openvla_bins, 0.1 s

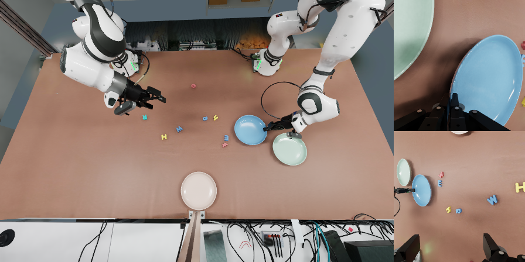R -176 -123 711, 62 26 74, -78 23 58, 89. L 432 -10 956, -57 29 77, -82 -17 -54, 6. Camera 935, -3 -34 -94

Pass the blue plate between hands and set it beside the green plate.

127 128 129 129 128 128 255 128 128 128 128 128 128 1
